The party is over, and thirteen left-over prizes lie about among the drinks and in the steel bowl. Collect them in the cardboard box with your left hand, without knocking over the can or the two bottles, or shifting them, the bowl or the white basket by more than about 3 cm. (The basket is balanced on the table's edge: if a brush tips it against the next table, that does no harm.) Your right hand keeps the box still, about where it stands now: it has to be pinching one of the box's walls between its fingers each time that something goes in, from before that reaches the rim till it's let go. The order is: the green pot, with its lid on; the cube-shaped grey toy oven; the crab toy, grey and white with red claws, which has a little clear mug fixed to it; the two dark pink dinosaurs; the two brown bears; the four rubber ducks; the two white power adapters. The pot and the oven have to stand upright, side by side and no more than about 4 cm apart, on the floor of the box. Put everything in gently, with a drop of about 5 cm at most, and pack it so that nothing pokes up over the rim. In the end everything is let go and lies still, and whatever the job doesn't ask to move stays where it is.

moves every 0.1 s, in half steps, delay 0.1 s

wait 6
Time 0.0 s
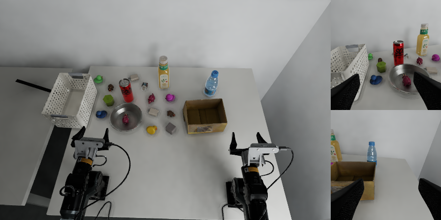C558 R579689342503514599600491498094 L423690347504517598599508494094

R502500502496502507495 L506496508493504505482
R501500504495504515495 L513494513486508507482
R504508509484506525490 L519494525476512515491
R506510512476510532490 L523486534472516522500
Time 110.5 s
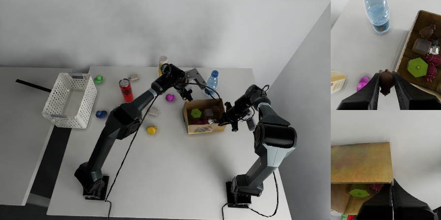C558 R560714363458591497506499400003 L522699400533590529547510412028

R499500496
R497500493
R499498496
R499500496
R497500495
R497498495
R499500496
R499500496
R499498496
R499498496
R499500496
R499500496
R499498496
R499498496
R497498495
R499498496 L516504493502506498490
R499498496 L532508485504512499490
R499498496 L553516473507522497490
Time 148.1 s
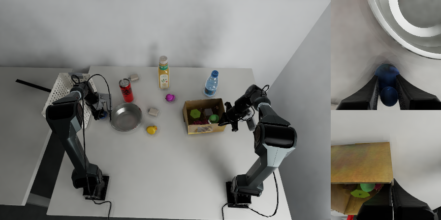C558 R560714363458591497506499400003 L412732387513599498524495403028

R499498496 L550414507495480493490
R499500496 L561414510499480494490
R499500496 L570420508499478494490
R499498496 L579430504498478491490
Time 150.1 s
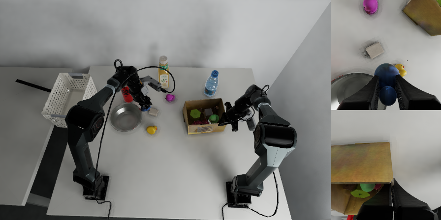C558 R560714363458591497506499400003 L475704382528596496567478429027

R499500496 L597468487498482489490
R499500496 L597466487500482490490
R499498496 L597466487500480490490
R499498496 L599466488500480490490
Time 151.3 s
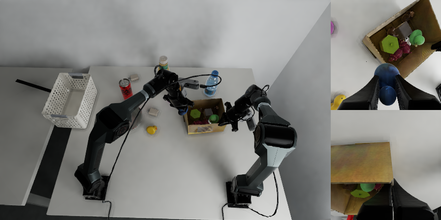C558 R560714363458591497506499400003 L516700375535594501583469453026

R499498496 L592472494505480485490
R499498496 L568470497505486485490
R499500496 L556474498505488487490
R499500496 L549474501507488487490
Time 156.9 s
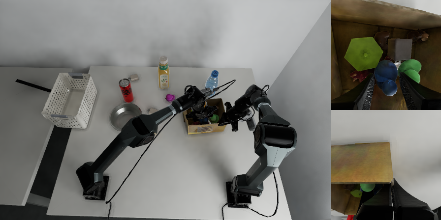C558 R560714363458591497506499400003 L543719374529595511594469516047

R499500496 L493514494498500508500
R497500495 L493512494499500506500
R497498495 L495508497
R499498496 L492496498503506505500
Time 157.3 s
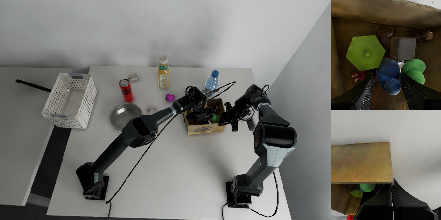C558 R560714363458591497506499400003 L542720373527596511594471516048

R499500496 L486488497505512505500
R499500496 L475472494507522506500
R499498496 L467456491509528506500
R499498496 L461434493511536505500
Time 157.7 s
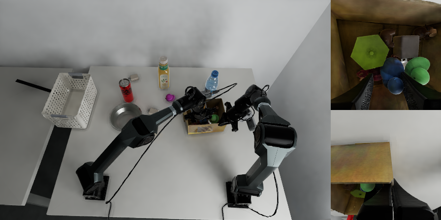C558 R560714363458591497506499400003 L540720372525596511596474512048

R499498496 L456422494516542504500
R499500496 L448428496516546502500
R499500496 L443440497518548500500
R499498496 L432466501514546501500
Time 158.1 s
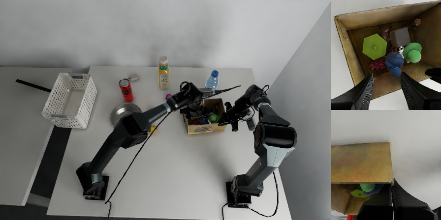C558 R560714363458591497506499400003 L533708369525596511596477485048

R499498496 L424486499512544503500
R497500495 L418502498509542506524
R497500495 L416512497508540508524
R499500496 L416518499508538508512
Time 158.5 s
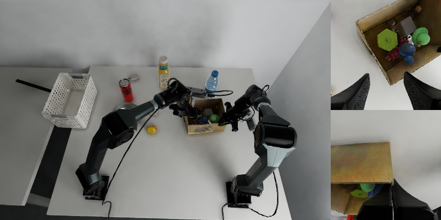C558 R560714363458591497506499400003 L520705368525596510590481460065

R499498496 L416522499509538506500
R499498496 L416526497509536506500
R499500496 L416528497508536508500
R499500496 L417528496506536508500
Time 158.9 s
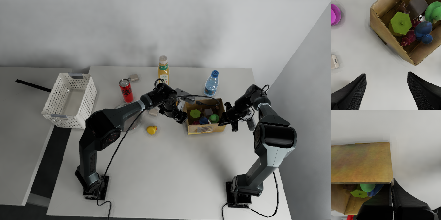C558 R560714363458591497506499400003 L506707367522597509580488441072

R499498496 L417530496506536508500
R499498496 L415532493506536508500
R499498496 L420534492505532507500
R499498496 L444528495503522507500
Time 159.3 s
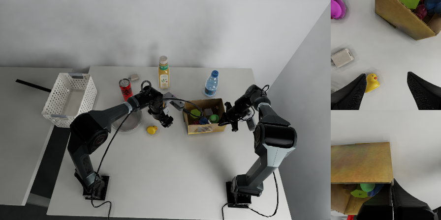C558 R560714363458591497506499400003 L491709366520598509566494425072

R499500496 L454526496501518504500
R499500496 L458526497501516504500
R499498496 L456528494499518504500
R499498496 L460528495499514504500
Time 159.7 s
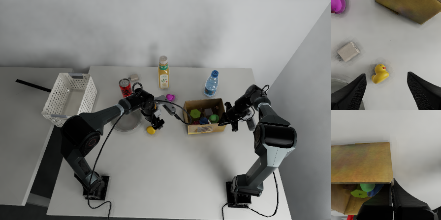C558 R560714363458591497506499400003 L483710365519598510557498418072

R499500496 L474526496497508503500
R497500495 L480524498497506503500
R497500495 L480524498495506503500
R499500496 L478524497495506503500
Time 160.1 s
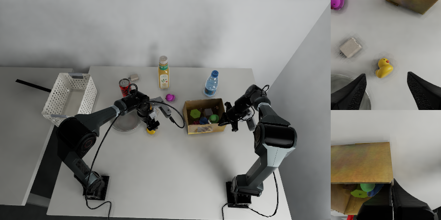C558 R560714363458591497506499400003 L479711364518598510552499414072

R499498496 L479526495495506503500
R499498496 L480526496496504501500
R499498496 L480526496496504501500
R499500496 L486524497
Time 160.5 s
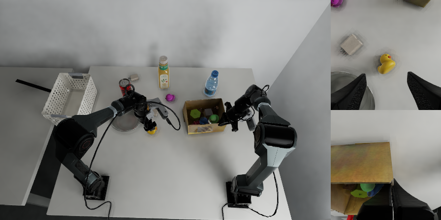C558 R560714363458591497506499400003 L476711364518598510548500413072

R499500496 L491522496
R499500496 L495522497
R499498496 L497522497
R499498496 L497524497494498501500
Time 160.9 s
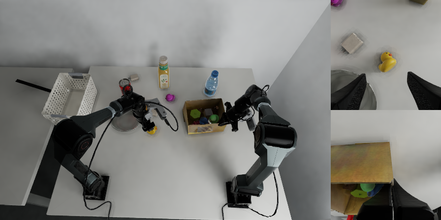C558 R560714363458591497506499400003 L475712364518598511547501412072

R497500495 L497524497494498501500
R499500496 L498520498
R499498496 L498518498
R499498496 L498514498
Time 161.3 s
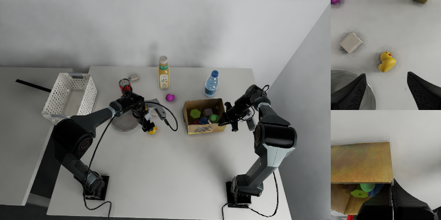C558 R560714363458591497506499400003 L475713364518598510547500412072

R497500495 L498508498
R499500496
R499498496
R499498496
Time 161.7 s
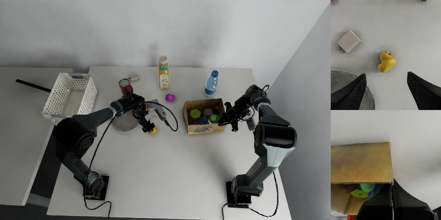C558 R560714363458591497506499400003 L474714364518598508548499412072

R499498496
R499500496
R499500496
R499498496
R497498495
R499500496
R499500496
R499500496
R499498496
R499498496
R499500496
R499500496
R499498496
R499498496 L508514508504506501500
R499500496 L516526518506510499500
R499498496 L518542519506514501500
R499498496 L518550512503518505500
R497498495 L515550505501518506500
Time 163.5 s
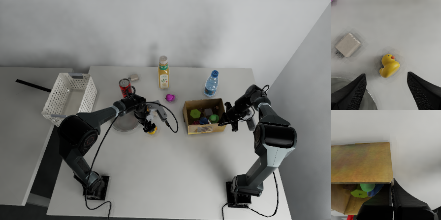C558 R560714363458591497506499400003 L476719366517598509544500410072

R499500496 L514546501501518506500
R499500496 L510540500501516506500
R499498496 L508534500501514504500
R499498496 L506528499499512504500
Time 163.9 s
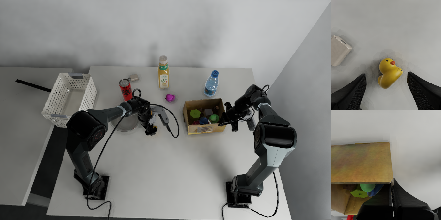C558 R560714363458591497506499400003 L477726366515599506538500407072

R497498495 L504524499499512504500
R499500496 L505516497500510502500
R499500496 L506508499502508502500
R499498496 L506500499502504500460
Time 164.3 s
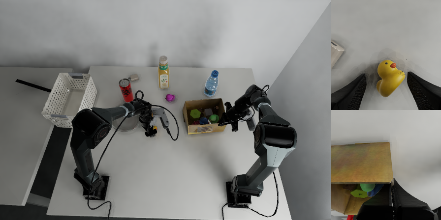C558 R560714363458591497506499400003 L477732366513599504533499405072

R497498495 L506498499502504500460
R499498496 L504496501502502498460
R499500496 L504494501502502498460
R499500496 L504494501502502500461
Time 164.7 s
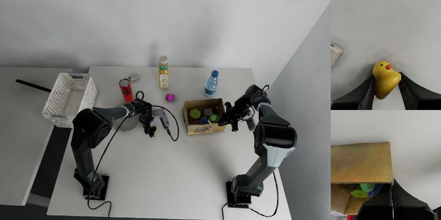C558 R560714363458591497506499400003 L477732365512599504532499405040

R499498496 L504496499502502500462
R499500496 L502496498502502500462
R499500496 L499488494498504502490
R499498496 L494482490495504503490
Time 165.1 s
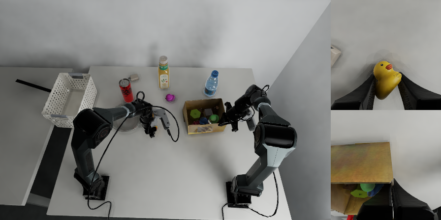C558 R560714363458591497506499400003 L478732365512599504531500405038

R499498496 L504464491494506501490
R499500496 L515444495495508497490
R499500496 L538432504499508494490
R497498495 L554428508500508490490
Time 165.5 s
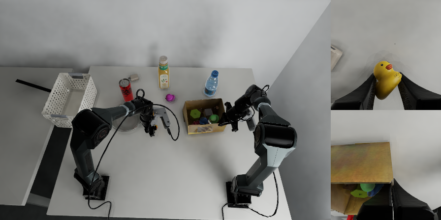C558 R560714363458591497506499400003 L478729365512599501529498404038

R497498495 L566430509503508488490
R499498496 L572434510501506486490
R499498496 L574438509501506486490
R497500495 L574444507502506484490
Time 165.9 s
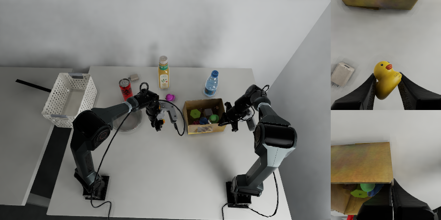C558 R560714363458591497506499400003 L489717367518598503523499403038

R499498496 L574446507504506484490
R499498496 L574446507504506484490
R499500496 L576444507505506485490
R499500496 L578442509506506483490
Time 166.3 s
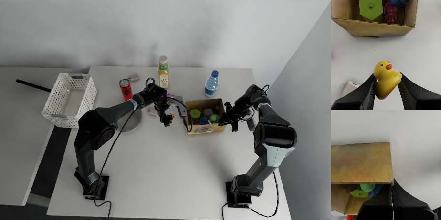C558 R560714363458591497506499400003 L501710370525597505518500402038

R499498496 L570450508505504485490
R499500496 L558458507505504487490
R499500496 L546466504505502489490
R499500496 L538470504505502489490
